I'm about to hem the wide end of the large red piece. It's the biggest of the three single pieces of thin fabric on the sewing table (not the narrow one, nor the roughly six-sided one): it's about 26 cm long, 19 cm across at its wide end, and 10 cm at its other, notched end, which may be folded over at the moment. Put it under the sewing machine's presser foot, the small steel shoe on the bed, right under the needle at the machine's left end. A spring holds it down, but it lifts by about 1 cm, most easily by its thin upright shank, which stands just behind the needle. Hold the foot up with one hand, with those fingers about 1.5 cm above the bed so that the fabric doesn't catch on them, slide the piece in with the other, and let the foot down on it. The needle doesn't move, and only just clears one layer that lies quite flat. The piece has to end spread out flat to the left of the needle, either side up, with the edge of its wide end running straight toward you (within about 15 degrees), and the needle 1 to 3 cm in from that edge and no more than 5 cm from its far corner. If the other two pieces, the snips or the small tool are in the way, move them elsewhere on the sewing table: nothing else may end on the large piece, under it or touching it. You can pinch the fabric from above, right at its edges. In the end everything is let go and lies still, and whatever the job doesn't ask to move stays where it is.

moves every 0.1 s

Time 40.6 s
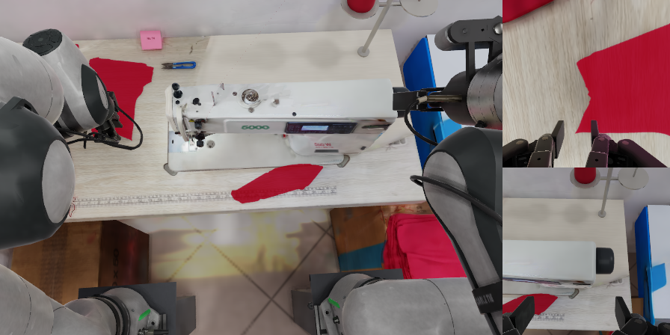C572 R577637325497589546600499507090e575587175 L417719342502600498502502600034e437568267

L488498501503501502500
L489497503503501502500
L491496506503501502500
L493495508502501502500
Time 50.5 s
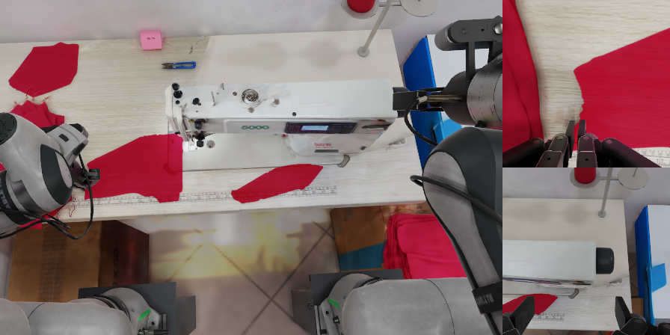C572 R577637325497589546600499507089e575587175 L399725307500600500599500514009e423562254

L501501502
L500501502
L499501502
L499501502
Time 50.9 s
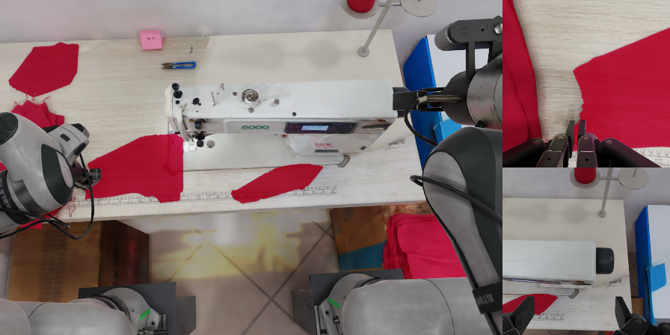C572 R577637325497589546600499507089e575587175 L399725307500600500599500514009e423562254

L498501502
L499501501
L499501501
L499502500
L499502500
L499502500
L499502500
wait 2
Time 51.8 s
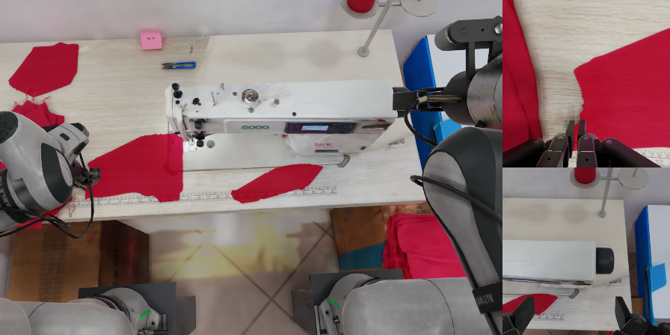C572 R577637325497589546600499507089e575587175 L399726308500600500599500514009e423562255

hold
hold
hold
hold
hold
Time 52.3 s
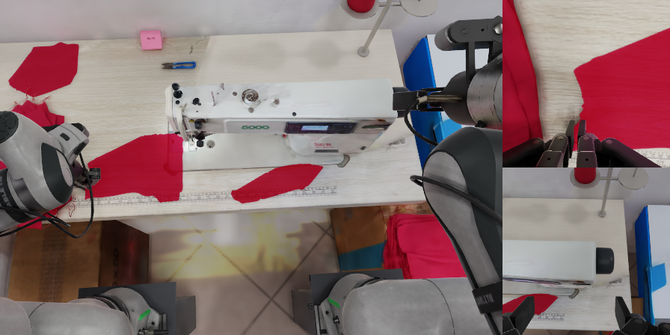C572 R577637325497589546600499507089e575587175 L399726308500600500599500514009e423562255

L502498500500500500514
L503496501500501500508
L504488502500505499518
L505480504500509499510
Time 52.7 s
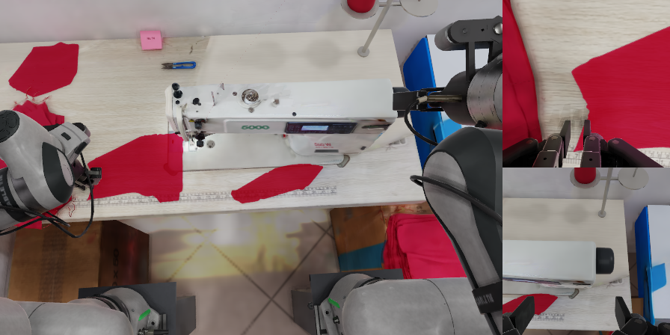C572 R577637325497589546600499507089e575587175 L399725308500600499599500511023e423562254

L505469505500513499518
L506461506501515499510
L506467503501511499509
L505476500502506499500
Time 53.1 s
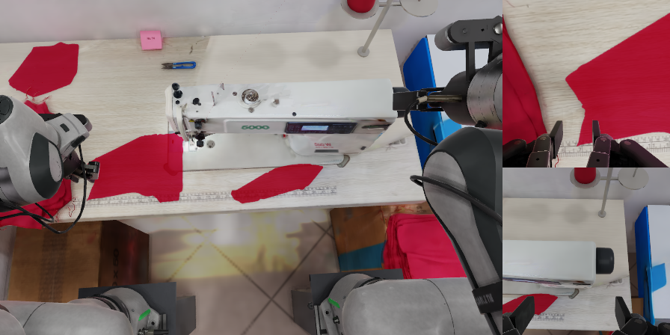C572 R577637325497589546600499507089e575587175 L400718311500600499600500498037e422560247

L503486497
L502493494
L501496493
L501496493
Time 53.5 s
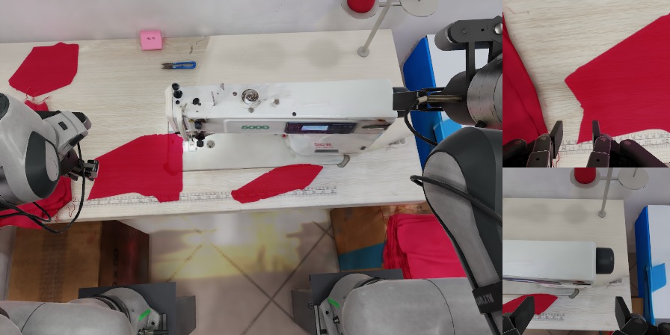C572 R577637325497589546600499507089e575587175 L401716311500600500600500496037e422559243

L501496494
L501496496
L501497498
L500498499
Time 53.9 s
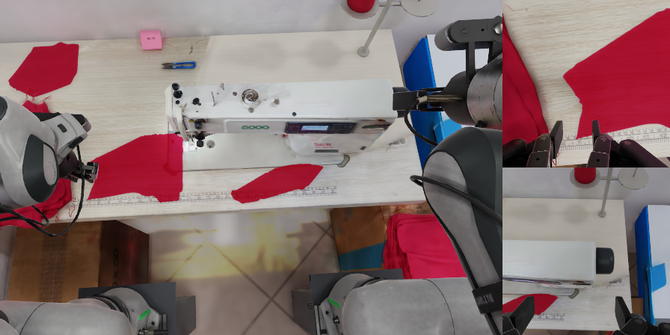C572 R577637325497589546600499507089e575587175 L401715310501600500600499496037e422559241

hold
hold
L498501501
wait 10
Le501500503
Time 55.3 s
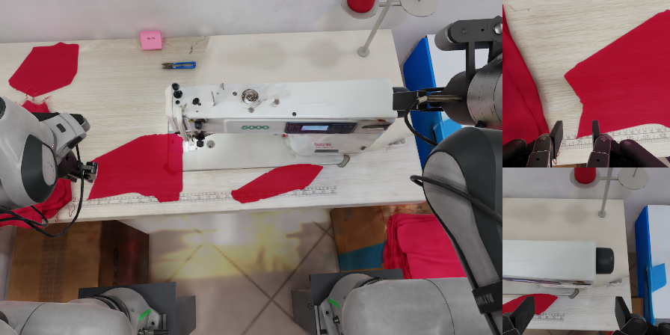C572 R577637325497589546600499507089e575587175 L401715310501600500600499496037e422559240

L500500502500502500500e501500502
L501498503500504499500e502500501
L501496505500506499500e503500500
L501494507501509498500e504499499
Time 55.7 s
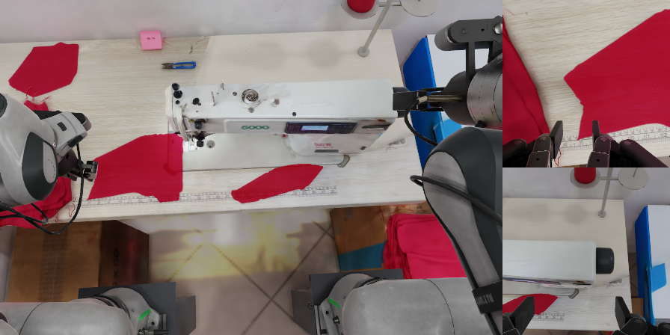C572 R577637325497589546600499507089e575587175 L401714311500600500600500493037e422559241

L502492510502511496500e505499498
L503491511503514495500e506499498
L504490512503516495500e507499497
L505489513504517495500e508499497
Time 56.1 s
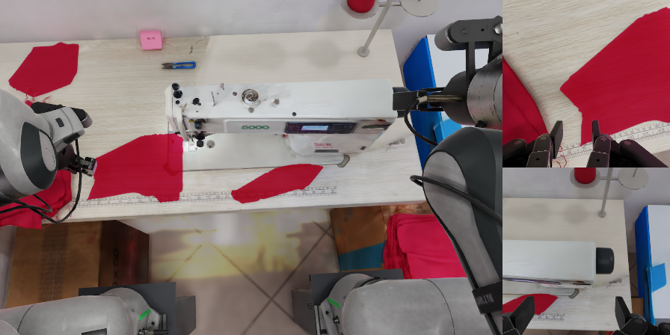C572 R577637325497589546600499507089e575587175 L402712314504600502598497479037e424559241

L506487514504519495500e509499496
L508486515505520494500e510499496
L509485515506521494500e511499496
L510485516507521494500e513499495
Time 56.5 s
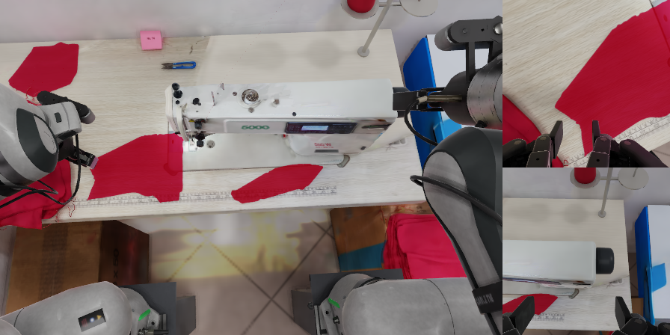C572 R577637325497589546600499507089e575587175 L404710319510599504591493460037e426559242

L511485516508522494500e514499495
L511484516509522494500e514499495
L511485515510522495500e515499495
L512485515510521496500e516499495
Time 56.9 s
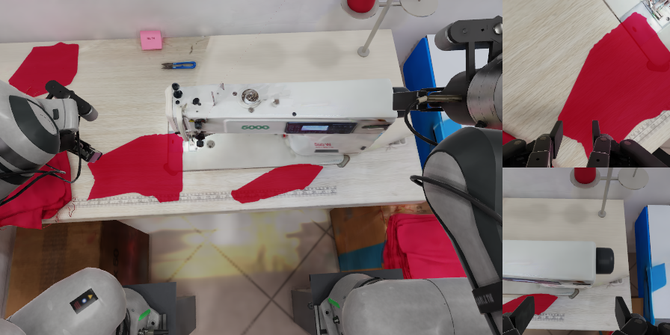C572 R577637325497589546600499507089e575587175 L409707325518598509580491440037e429559243

L512486514510520496500e516500496
L512487513510519496500e516500497
L511488512510518497500e515500498
L509490510510516498500e514500498
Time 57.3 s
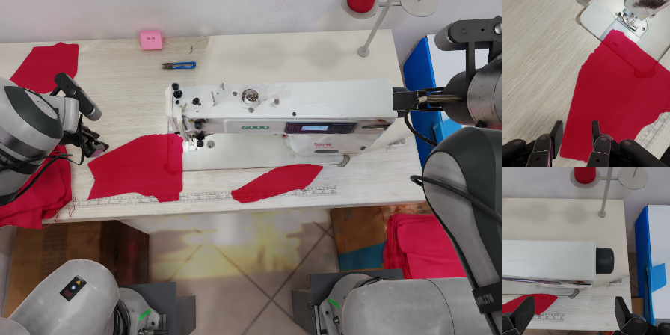C572 R577637325497589546600499507089e575587175 L414704330525596514566494425037e431559244

L507491509509514499500e514500498
L505493507507511499500e513500498
L503494505506509499500e512500498
L500495502505506500500e511500497
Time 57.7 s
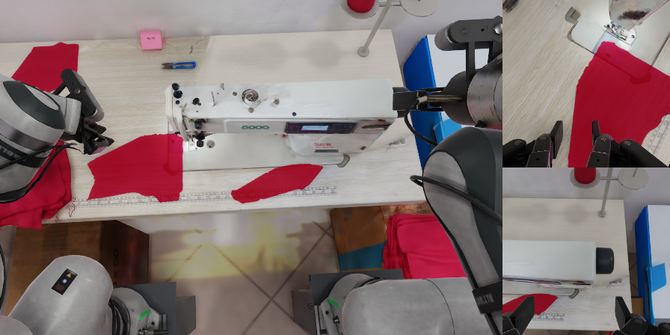C572 R577637325497589546600499507089e575587175 L417703333529594517557497418037e432559244

L497496499503503501500e510500496
L496496497
L496497497
L495497497
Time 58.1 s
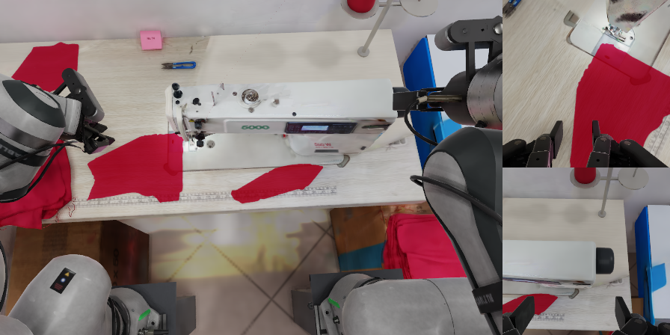C572 R577637325497589546600499507089e575587175 L417702334530594518556498417037e433559244

L495497497
L496497496
L497498496
L498500495
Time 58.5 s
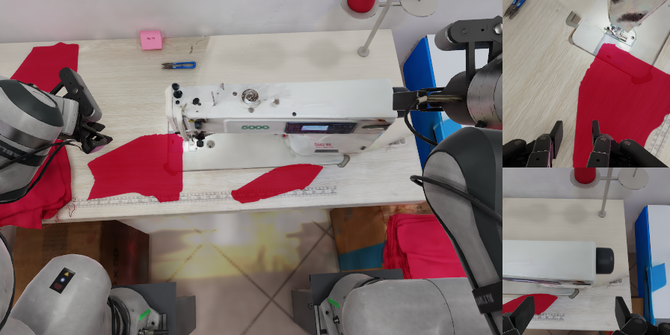C572 R577637325497589546600499507089e575587175 L416701334529594519556500417037e434559244

L499501496
L500502497
hold
hold
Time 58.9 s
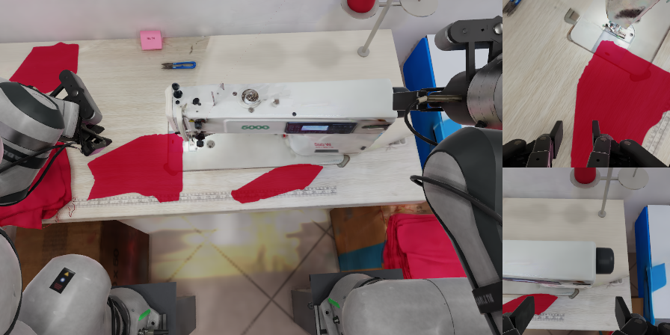C572 R577637325497589546600499507089e575587175 L416702333528594519556500417037e436559243

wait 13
L500500502
L499499502
L499499502
L499499502
hold
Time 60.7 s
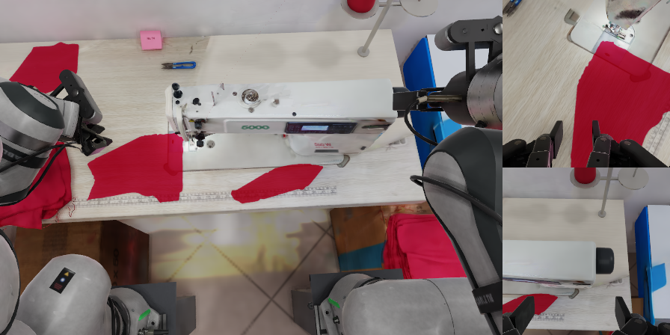C572 R577637325497589546600499507089e575587175 L416702333528594519556500417037e435559243

hold
R487507497498493499493 L504503504500507496500
R474514494496486498493 L509505507500513492500
R473514493496486498495 L509506506500513492500
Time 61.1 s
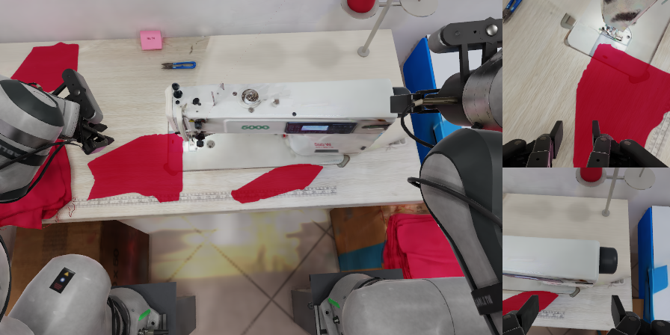C572 R574638325496589545599498513082e577587175 L418702334531593518550500414037e432559245

R465518491495483498494 L510507507499515489500
R461521490494480497494 L511508508499518488500
R468518491495483498494 L509506506499515490500
R465520491494482498494 L510506508499516489500
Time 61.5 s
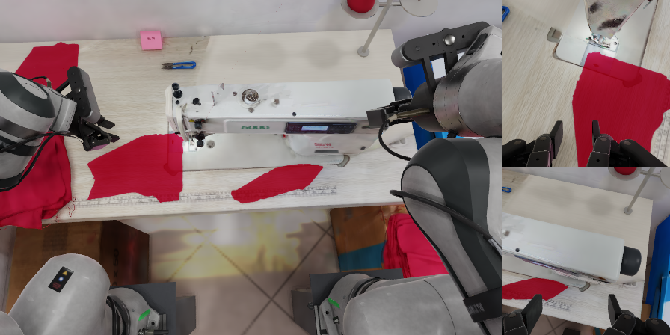C572 R565642323491591540596496529076e583586176 L421704337541590513537496407037e421561249

R463521490493480497493 L512507508498519488500
R470518491494483498495 L509505505498515490500
R466520491494481497493 L509506507499516489500
R462521490494479497493 L511507507499519488500
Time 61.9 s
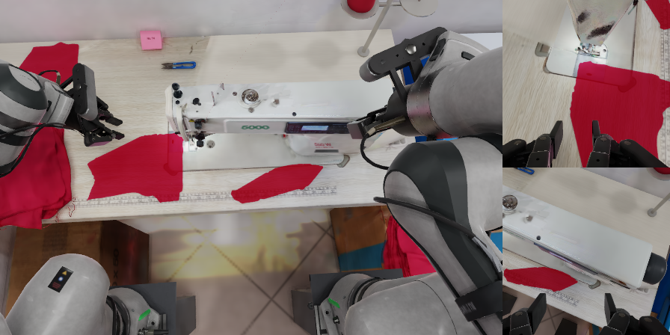C572 R556647320488593534589495545065e588584180 L424706339551586506521494402037e410564254

R469518491494483498495 L509505505498516490500
R465519490494482498494 L509506507498517489500
R463521490493480497494 L511507507498519488500
R470517492495484498495 L509505505498515491500
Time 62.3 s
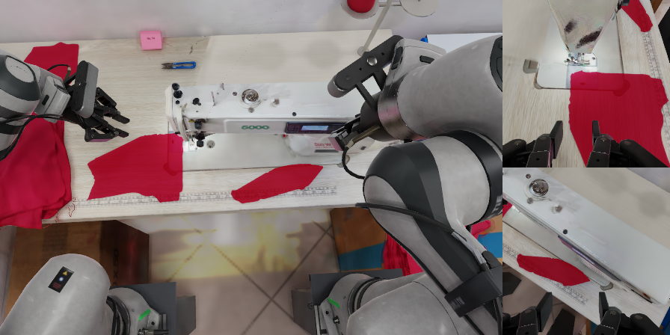C572 R546652317485595527580496560056e593581185 L427707341560580497504493400037e399570259

R466519491494482497493 L510506507498517490500
R463519492494480497493 L511507507498519490500
R468515495495483498495 L508505505498516492500
R465516496496482498494 L508507507498517491500
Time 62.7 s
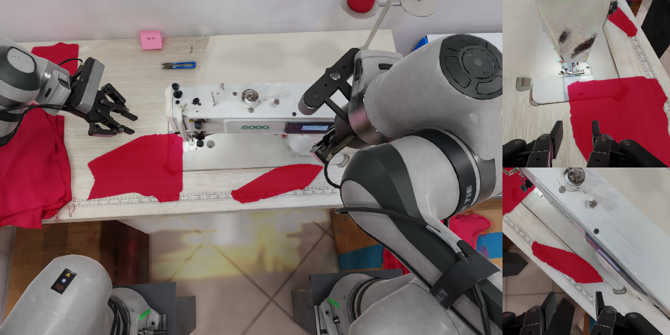C572 R538658314484597518568497573049e596576192 L431709344566574488488494401037e391577264

R461518498496481497494 L508507506498519491500
R467514500497484498495 L505506505498517493500
R463517500497483498500 L506506507498517492500
R461520500497481497500 L506507507498519491500
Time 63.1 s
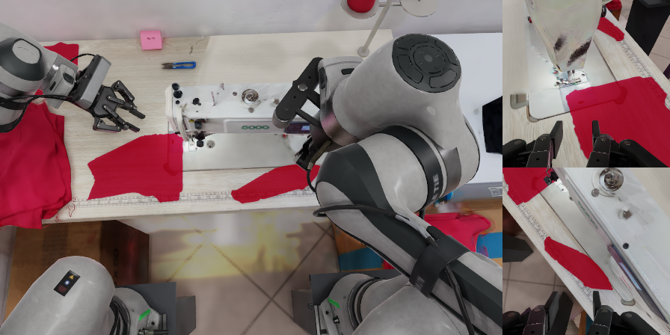C572 R529663312484598512555498583043e596571201 L434711346570568477473496404037e385585271

R465517501498483498500 L504506505498517493500
R462520500499482498494 L505507506497518493500
R459522501499481497494 L507508505497519492500
R463520501499483498494 L506506504497517494500
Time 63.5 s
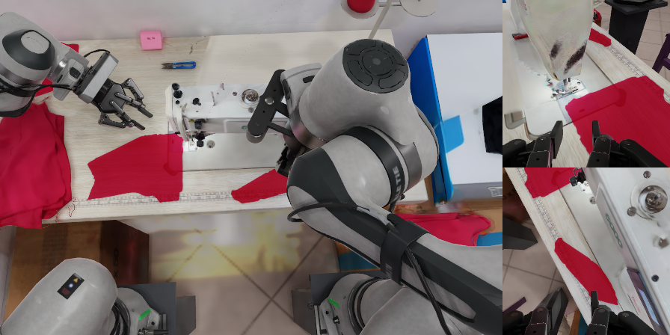C572 R520668310486599508540498592038e594566211 L438713348572561466457499410037e382595278

R461522501499482497500 L510508504496517494500
R459524501499481497500 L513509503494518493500
R462522502500483498500 L511508502494517494500
R459524501500482498500 L514510502493518494500
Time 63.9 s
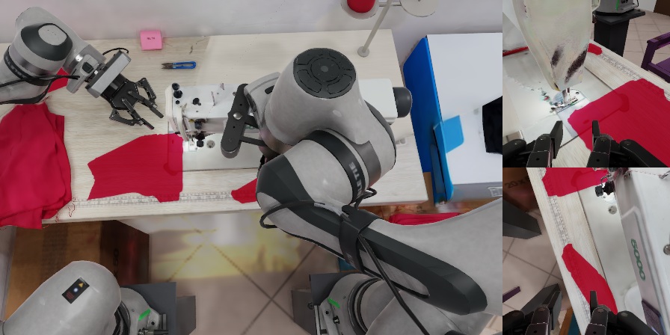C572 R510675309488599505524498597037e588561221 L444715348571553453445501417037e383605286

R458526501500481497500 L517511501492518494500
R462523501500483498500 L514509501492517495500
R459525501500482498495 L516510501492517495500
R457526501500481498495 L517511501492518495500
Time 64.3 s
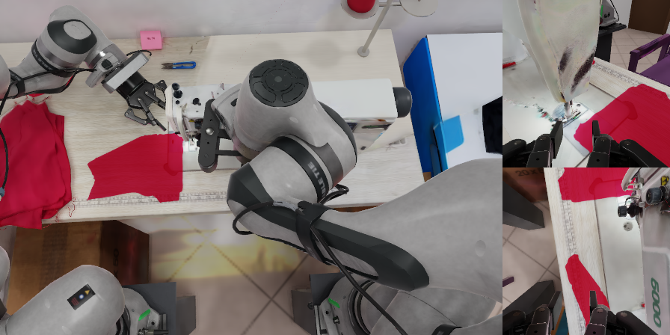C572 R500681308490599503506497600034e580558231 L453718348567543440433501426037e387617294

R461523501500483498500 L513509502493516496500
R459525501499482497500 L513509501493515497500
R457527501499481497500 L511508500494515497500
R460524501500483498500 L506506500495513498500
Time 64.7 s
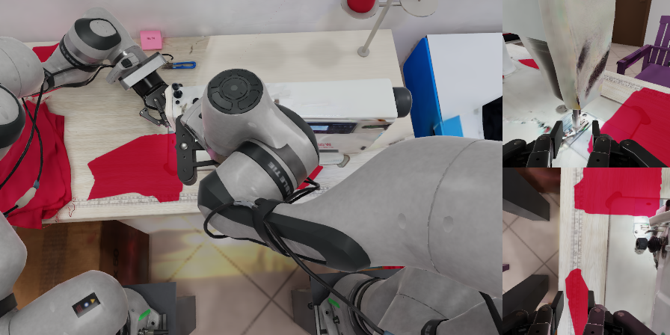C572 R490688307494600501488498599031e569557239 L460720347561534429424502435037e395629301

R458526501500482498500 L504505499496511500500
R456528500500481498500 L502504498497509501500
R460525500500483499500 L499502497498508502500
R458527501500483499494 L498500494499507502500
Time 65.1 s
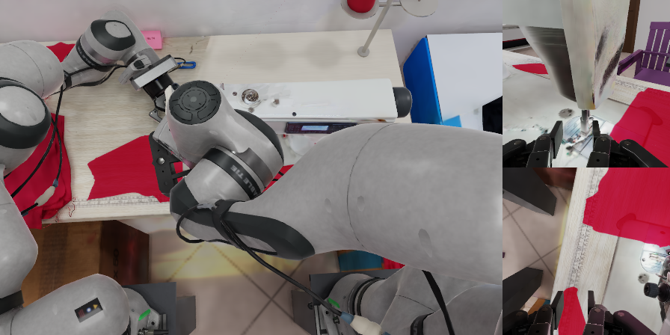C572 R480695306497600501471499596031e558559246 L465723346558530424420502439037e400636304

R457528501500483498494 L498499492499507502500
R463524502500486499500 L496498493499506503500
R462526503500487499500 L493497495500506503500
R460529504500488499500 L491496496500505503500
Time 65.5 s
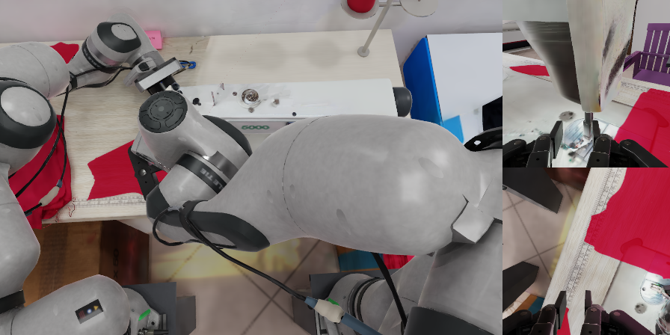C572 R471702305500600500458500591025e547562252 L467724345557529423419502441037e401637304

R469522505500491500500 L489496497500505504500
R468525506501492500500 L489495498500505504500
R468527507501493500500 L489495498500505504500
R473521507501495500500 L491496499500504503500
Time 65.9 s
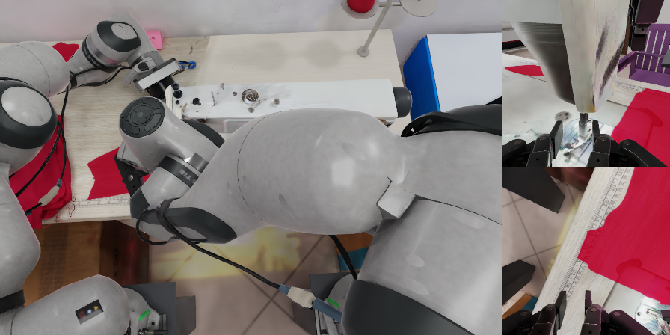C572 R463708305501600499453502588025e539566257 L466723344555529422418501443037e401637305

R474522507501497501500 L494496500500502503500
R475521508 L496497500
R476520508 L498498500
R481515506 L498499499
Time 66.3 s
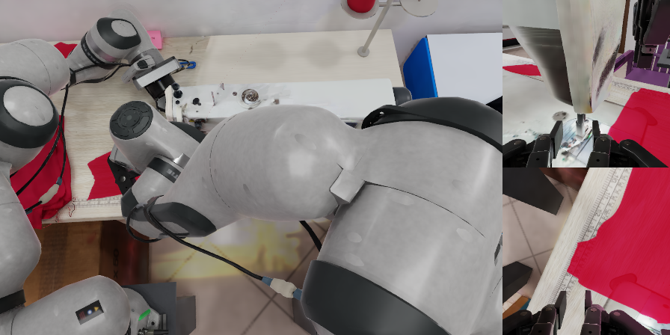C572 R459713306501600499452502588025e533569260 L465723344553530421417501444037e402637305

R483513506
R484511505
R484510504
R485510504502500501500
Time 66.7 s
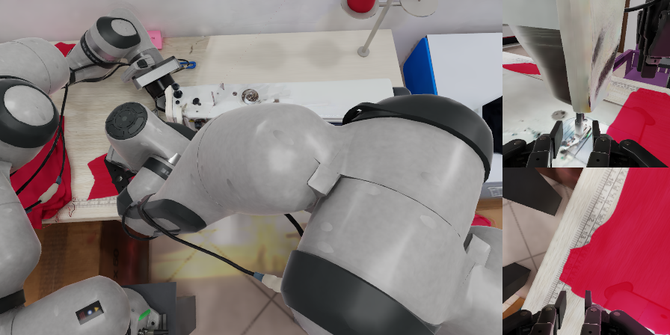C572 R455717308501600498451502587025e529572262 L464723345553531421417499444037e402636305

R486509503
R486509503
R486509504
R488507504
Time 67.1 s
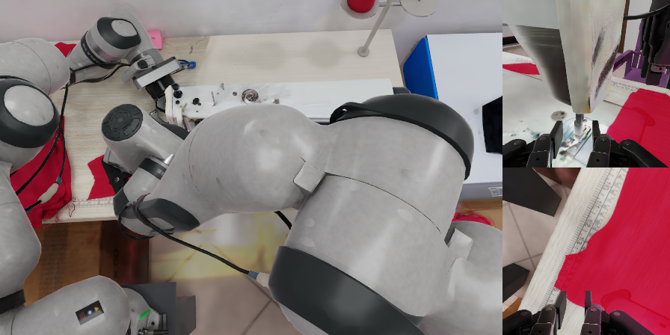C572 R453719308501600498451502587025e527574263 L464723344553531421417499444037e402636305

R490505503
R492504503
R493502502
R495501501
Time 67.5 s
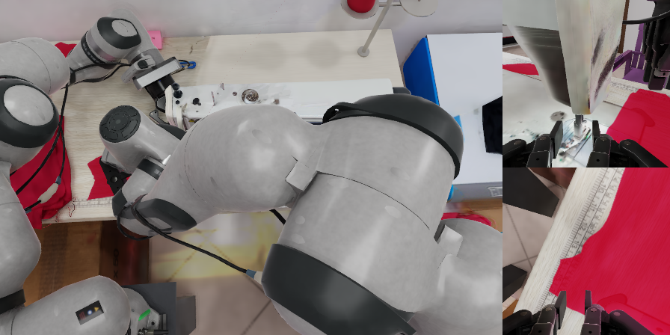C572 R452720308501600499451501587025e526575264 L464723344552531421417499445037e402636305

R497501501
hold
hold
hold
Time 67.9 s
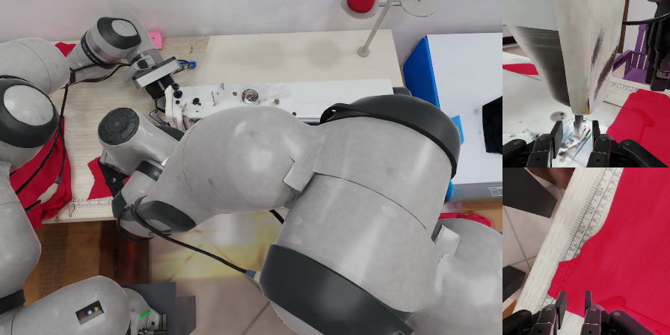C572 R451720308500600500451500587025e525575264 L464723344553531421417499444037e402636305

hold
hold
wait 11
R500504499 L500499500500500500477
R500508498 L501499499500500500477
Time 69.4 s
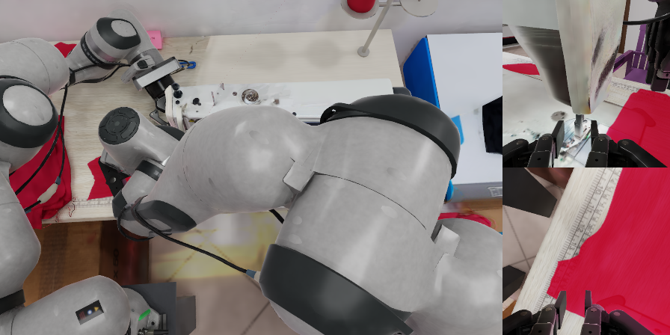C572 R451721309500600500452500587025e525575264 L464723344553531421417499444029e402636305

R500511497 L501499499500500500466
R500513497 L500499499500500500476
R500512497 L500499499500500500485
R499511497 L501499500501500499490
